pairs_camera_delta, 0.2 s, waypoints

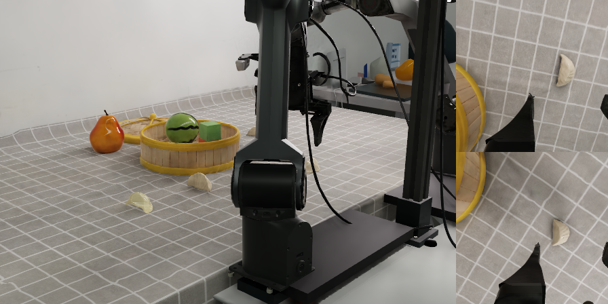R 85 -113 1530, -24 92 32, 17 -29 94, 75. L 145 -33 1244, 12 87 47, 85 16 -51, 80. Camera 401, 0 -96 -28

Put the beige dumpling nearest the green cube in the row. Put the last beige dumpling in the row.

R: position x=+0 y=-1 z=+0 rotation rx=-0.5 ry=+0.3 rz=+0.3 grip=+1 | L: position x=+17 y=+3 z=+10 rotation rx=-0.5 ry=+2.5 rz=+0.6 grip=-1
